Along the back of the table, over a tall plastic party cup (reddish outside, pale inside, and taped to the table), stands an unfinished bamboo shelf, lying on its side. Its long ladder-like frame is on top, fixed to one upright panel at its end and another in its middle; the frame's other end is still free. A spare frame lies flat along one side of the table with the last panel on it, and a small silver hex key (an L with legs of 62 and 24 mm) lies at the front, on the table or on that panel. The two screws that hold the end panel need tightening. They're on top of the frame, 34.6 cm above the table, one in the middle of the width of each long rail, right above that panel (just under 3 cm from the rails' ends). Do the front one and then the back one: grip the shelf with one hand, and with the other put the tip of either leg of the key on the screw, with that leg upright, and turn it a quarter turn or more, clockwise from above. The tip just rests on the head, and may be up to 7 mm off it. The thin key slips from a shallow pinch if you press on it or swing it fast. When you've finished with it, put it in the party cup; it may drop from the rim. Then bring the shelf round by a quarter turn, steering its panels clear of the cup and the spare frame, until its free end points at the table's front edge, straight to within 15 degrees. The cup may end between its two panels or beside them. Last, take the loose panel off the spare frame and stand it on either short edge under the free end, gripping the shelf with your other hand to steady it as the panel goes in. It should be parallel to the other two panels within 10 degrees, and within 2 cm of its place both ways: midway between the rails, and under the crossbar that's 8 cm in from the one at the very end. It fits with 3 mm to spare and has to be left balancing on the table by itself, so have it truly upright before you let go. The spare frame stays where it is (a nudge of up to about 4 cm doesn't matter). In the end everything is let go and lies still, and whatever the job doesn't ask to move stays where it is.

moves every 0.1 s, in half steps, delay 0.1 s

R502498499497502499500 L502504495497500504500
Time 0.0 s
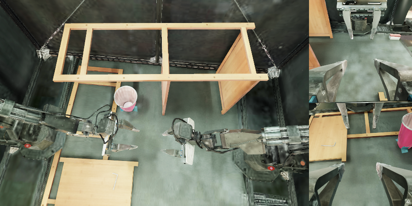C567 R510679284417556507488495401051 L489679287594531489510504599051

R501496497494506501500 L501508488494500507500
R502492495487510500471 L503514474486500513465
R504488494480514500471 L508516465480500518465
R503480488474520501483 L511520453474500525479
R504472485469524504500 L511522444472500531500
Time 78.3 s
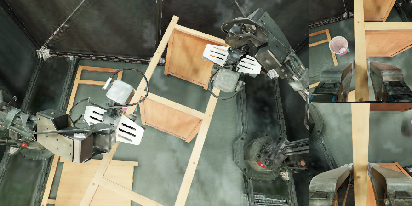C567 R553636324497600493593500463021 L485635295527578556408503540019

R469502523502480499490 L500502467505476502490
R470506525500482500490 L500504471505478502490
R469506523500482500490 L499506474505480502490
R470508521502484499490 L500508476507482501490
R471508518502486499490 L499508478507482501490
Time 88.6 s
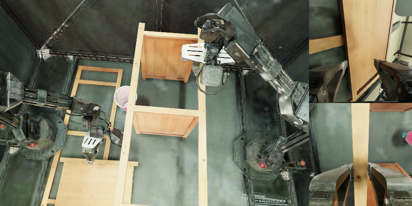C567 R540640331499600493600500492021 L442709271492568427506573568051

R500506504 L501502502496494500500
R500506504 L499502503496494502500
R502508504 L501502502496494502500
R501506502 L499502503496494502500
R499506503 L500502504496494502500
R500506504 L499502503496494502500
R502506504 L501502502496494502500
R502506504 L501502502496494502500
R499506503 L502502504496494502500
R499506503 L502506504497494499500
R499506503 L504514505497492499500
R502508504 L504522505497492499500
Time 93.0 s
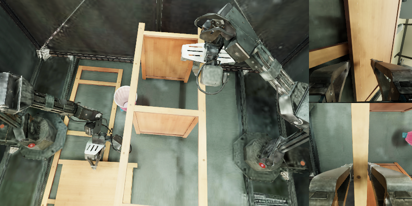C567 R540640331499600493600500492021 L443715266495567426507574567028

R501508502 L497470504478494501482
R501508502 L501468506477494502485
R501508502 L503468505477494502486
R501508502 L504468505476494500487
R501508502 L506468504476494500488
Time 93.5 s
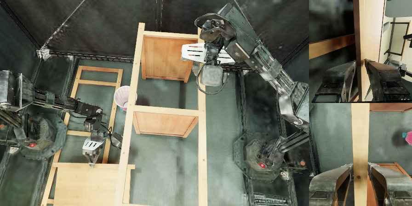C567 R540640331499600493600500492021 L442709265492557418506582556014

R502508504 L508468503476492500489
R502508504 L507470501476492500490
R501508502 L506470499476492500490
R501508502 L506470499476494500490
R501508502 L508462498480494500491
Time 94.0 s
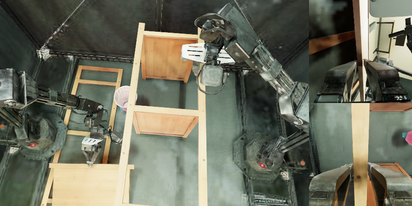C567 R540640331499600493600500492021 L441703264492544410505590543011

R501508502 L508454498482494500491
R501508502 L510442502487492500491
R501508502 L511432504493490499492
R501508502 L512436506495492498492
R502508504 L510448506494492496492
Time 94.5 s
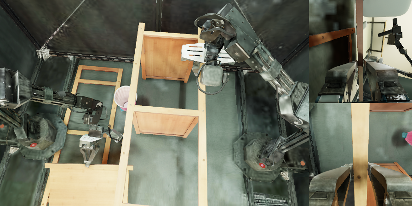C567 R540640331499600493600500492021 L441694263491537408503593537010

R502508504 L507466506494494496492
R501508502 L510480506496492497492
R502508504 L510486506496492497492
R501508502 L510488506495492498492
R501510502 L509490505495492498492
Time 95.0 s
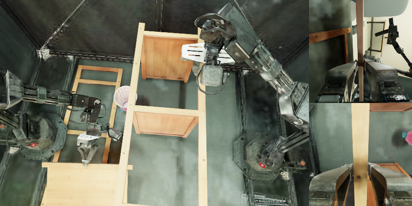C567 R540640331499600493600500492021 L441690263491537408503593537010

R501508502 L509490505495492498492
R501508502 L511490504495492498492
R501508502 L511490504495492498492
R502508504 L511490504495492498492
R501508502 L511490504495492498492
R501510502 L511490504495492498492
R501510502 L506492504496494497492
R501508502 L504496503
R501508502
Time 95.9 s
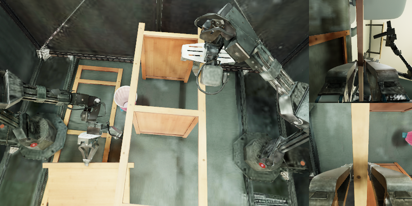C567 R540640331499600493600500492021 L443689264494536407503593535010

R501508502
R501508502
R502508504 L501498497498498501492
R501508502 L503498496496496502492
R501508502 L506496493492490506492
R501508502 L508494489488486508492
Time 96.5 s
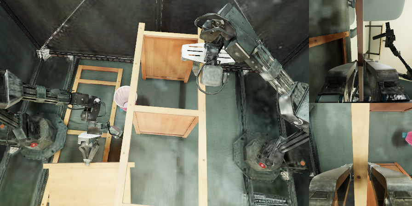C567 R540640331499600493600500492021 L443688264496534406503594534010

R501508502 L513492485485480511492
R501508502 L516492482482476513492
R501508502 L518492478479474517492
R501508502 L519492475477472517492
R502508504 L518494472477472517492
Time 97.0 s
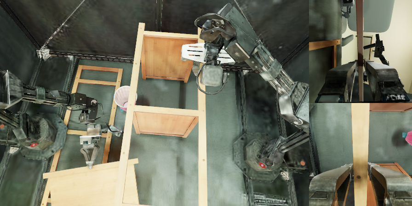C567 R540640331499600493600500492021 L448685261510522403493597522010

R501508502 L517494470477474517492
R501508502 L517494470477474517492
R502508504 L517494470475474518492
R501508502 L518496467475474518492
R501508502 L518498467477474517492
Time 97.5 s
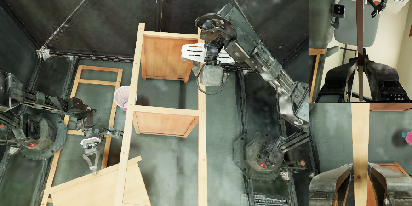C567 R540640331499600493600500492021 L453682255529507405481598502010

R501508502 L516498468479474517492
R501508502 L516498468479474517492
R501508502 L515498466476474516492
R501508502 L515500466477474517492
R501508502 L515500466478474515492
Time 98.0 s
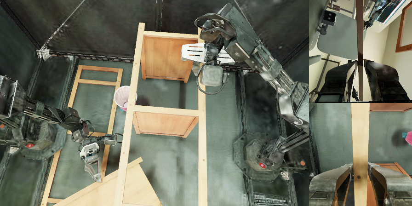C567 R540640331499600493600500492021 L458680249547496412474595482010

R501508502 L514500465478476515492
R501508502 L514500465478476515492
R501508502 L514498465478476515492
R501508502 L514500465479474517492
R502508504 L514500465477474517492
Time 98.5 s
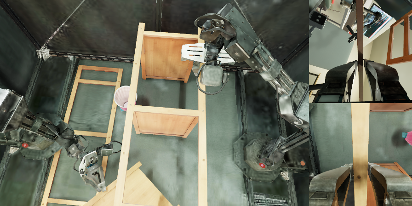C567 R540640331499600493600500492021 L463677241567487427472586458010

R501508502 L514502465477476517492
R501508502 L519502465476476516492
R501508502 L524498462477476513492
R502508504 L524496458477476513492
R501508502 L522496457477476513492
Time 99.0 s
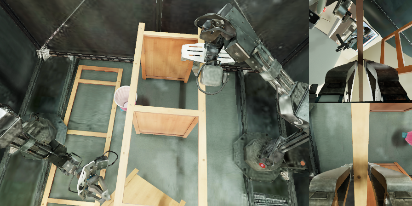C567 R540640331499600493600500492021 L468677235583484446474575439010

R501508502 L522496457476476514492
R501508502 L523496454476476514492
R501508502 L524496453476476514492
R501508502 L524496453477476513492
R501508502 L522496452478478510492
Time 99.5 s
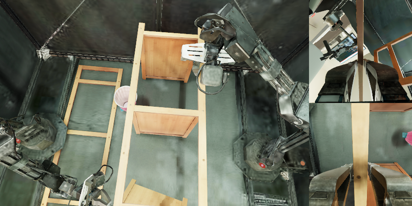C567 R540640331499600493600500492021 L474675227594486468483560422010

R501508502 L513496463486486507492
R502508504 L511496466487490506492
R501508502 L512494465489490505492
R501508502 L512494465488492503492
R502508504 L505492469490496502492
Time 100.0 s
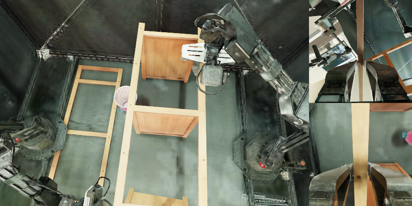C567 R540640331499600493600500492021 L478675223598490484492550414010

R501508502 L503492470492498502492
R501508502 L505492469494498501492
R501508502 L505494469494496501492
R502508504 L502492472494498501492
R501508502 L502492471493500499492
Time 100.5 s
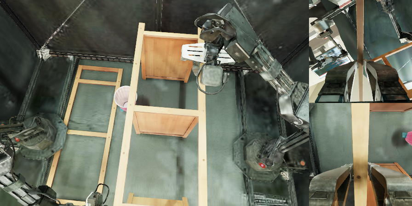C567 R540640331499600493600500492021 L480675220599492492497545411010

R501508502 L502492472495502498492
R501508502 L500490476
R501508502 L497490479
R501508502 L496490478498506496492
R501508502 L497490479498506496492
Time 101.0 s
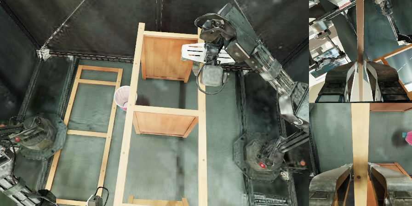C567 R540640331499600493600500492021 L481675219600493495499543410010

R501508502 L495490480498506496492
R501508502 L495490480501506497492
R501508502 L495490480500506496492
R501508502 L495490480498508496492
R501508502 L495490480498508496492
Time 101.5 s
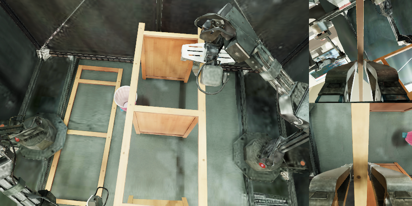C567 R540640331499600493600500492021 L481676219600494496499543410010

R501508502 L497488479498506496492
R501508502 L497488479498506496492
R501508502 L495488480498508496492
R501508502 L495490480498508496492
R501508502 L495490480498508496492
R502508504 L495488480498508496492
R501508502 L495488480498506496492
R501508502 L496488482498506496492
R501508502 L495488480498508496492
R501508502 L495488480499508494492
R501508502 L495486480499508494492
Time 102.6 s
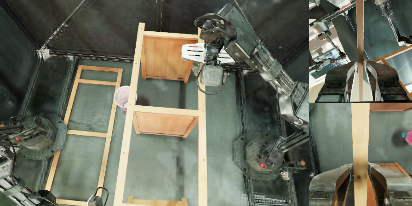C567 R540640331499600493600500492021 L481676219600494496499543410010

R502508504 L496488482498506496492
R501508502 L496490482498506496492
R501508502 L496490482498506496492
R501508502 L496488482498506496492
R501508502 L495488480498506496492
R501508502 L495488480498506496492
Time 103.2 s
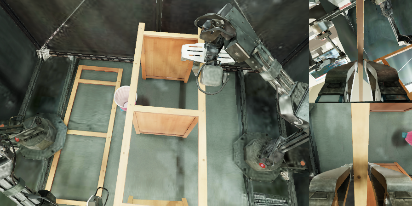C567 R540640331499600493600500492021 L481676219600494496499543410010

R501508502 L495488480500508496492
R501508502 L495488480500508496492
R502508504 L495488480500508496492
R501508502 L495488480498508496492
R501508502 L495488480498508496492
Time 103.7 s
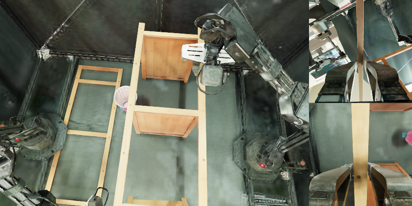C567 R540640331499600493600500492021 L481676219600494496499543410010

R501508502 L496488482498506496492
R501508502 L496488482497506495492
R501508502 L496486482499506494492
R501508502 L495488480500506496492
R501508502 L495488480498508496492
R501508502 L495490480498508496492
R501508502 L494496478498508496492
R501508502 L492502479498510496492
R502508504 L492514477496510497492
R501508502 L487526477496512497492
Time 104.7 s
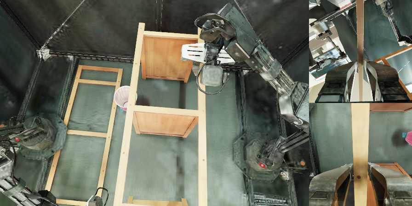C567 R540640331499600493600500492021 L481677219600494495498543410010

R501508502 L489528481498512496492
R501508502 L489524481498510496492
R501508502 L491516486498508496492
R501508502 L491514491496508497492
R501508502 L493508503491506500492
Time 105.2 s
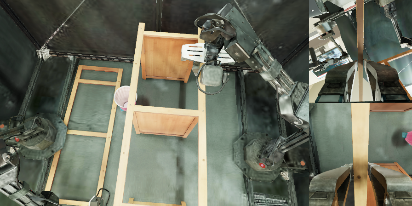C567 R540640331499600493600500492021 L481682218599493493496541409010

R501508502 L497504517487506500492
R501508502 L498500528483504501492
R501508502 L500496538480502500492
R501508502 L504498540481502502492
R501508502 L503498539481502502492
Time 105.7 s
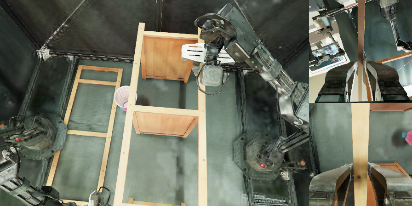C567 R540640331499600493600500492021 L480681222599491492495530405010

R501508502 L505500538482500504492
R501508502 L503500534481502502492
R501508502 L501502530484502503492
R501508502 L502504528486502502492
R501508502 L501504526486502502492
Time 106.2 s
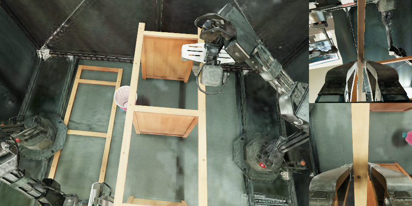C567 R540640331499600493600500492021 L481680229599491493495517402010

R501508502 L500506524486502502492
R501508502 L500506524486502502492
R501508502 L501506522487502502492
R501508502 L500508520490504502492
R501508502 L499508516490504502492
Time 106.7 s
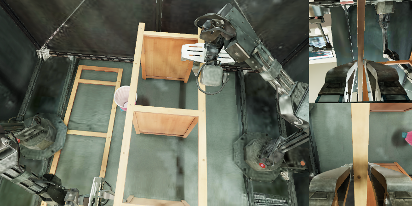C567 R540640331499600493600500492021 L481679234599491495495506400010

R501508502 L500508513493502503492
R501508502 L499508512495502503492
R502510504 L499508507
R501508502 L498510505
R501508502 L498508501499504503514
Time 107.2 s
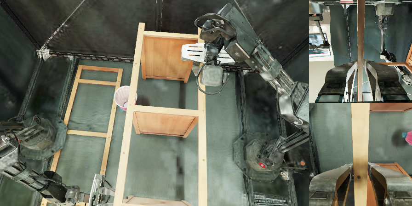C567 R540640331499600493600500492021 L481679236599491495495501400010

R501508502 L498510496
R501508502 L497508493
R501508502 L497506488498504501491
R501508502 L496506486498504501489
R501508502 L496504486500504500493
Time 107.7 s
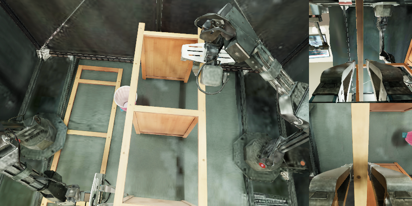C567 R540640331499600493600500492021 L482680237600492496496501400016

R501508502 L498502486
R501508502 L497504484498506501500
R501508502 L497502484500506500500
R501508502 L497502484500506500500
R501508502 L497502484500506500500
R501508502 L497502484500506500500
R501508502 L497502484500506500500
R501508502 L497502484500506500500
R501508502 L498502486
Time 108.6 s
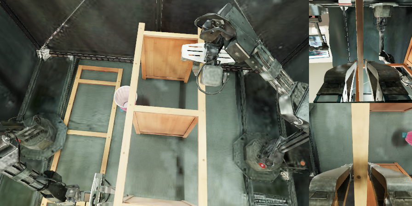C567 R540640331499600493600500492021 L481680237600492496496501400012

R501508502 L498502490
R501508502 L500500496
R502508504
R502508504
R501508502
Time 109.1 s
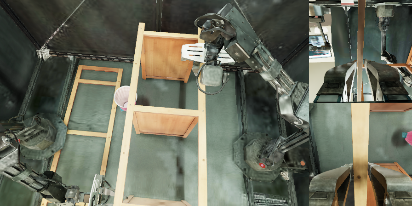C567 R540640331499600493600500492021 L481680235600492494494502400012

R501508502
R501508502 L501500502
R501508502 L500502504
R501508502 L502500508
R501508502 L502500513
R501508502 L501502515
R501508502 L501500515
R501508502 L501500515
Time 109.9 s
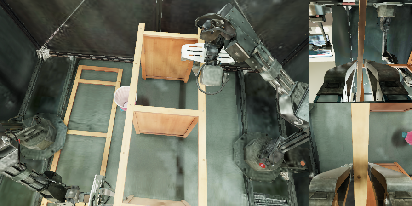C567 R540640331499600493600500492021 L481680235599492493493501400012

R501508502 L502500513
R502508504 L501500511
R501508502 L500500509
R501508502 L501500511
R501508502 L501500511
R501508502 L501500511
R501508502 L501500511
R501508502 L502500508
R501508502 L500498504
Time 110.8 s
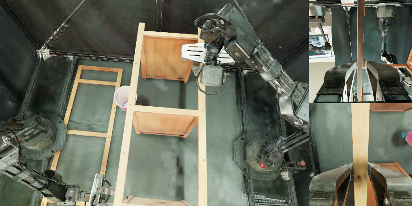C567 R540640331499600493600500492021 L481681236599492493494502400012

R501508502
R501508502
R501508502
R501508502
R501508502
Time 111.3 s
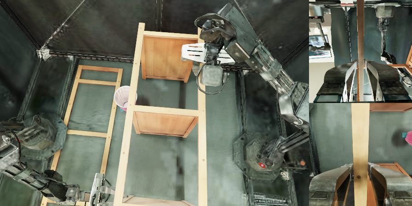C567 R540640331499600493600500492021 L481681236600492494494502400012

R501508502
R501508502
R501508502
R502508504
R501508502
R501508502
R501508502 L499502498500500500506
R501508502 L498500501499500498506
R501508502 L499500498499500498509
R502508504 L499502498500500500506
R502508504 L499502498500502500511
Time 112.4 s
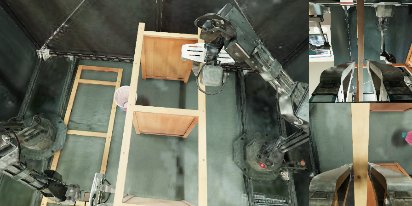C567 R540640331499600493600500492021 L481680237599491494494501400020

R501508502 L499502498500502500509
R501508502 L497502499500500500515
R501508502 L498502501500500500511
R502508504499502498520 L497504499500500500517
R501508502499502498520 L499502498500500500512
